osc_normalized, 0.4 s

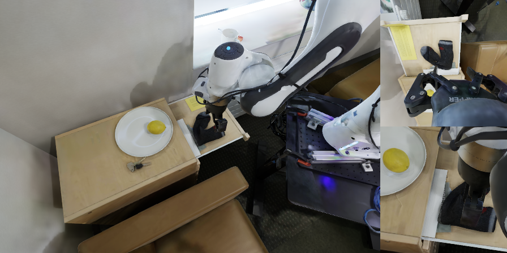R 532 108 115, 0 0 -100, -59 81 0, 89. Camera 522 495 736, 13 -48 -87, -96 -27 1

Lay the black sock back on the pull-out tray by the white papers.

[-0.001, 0.000, 0.002, 0.000, 0.000, 0.000, -0.99]
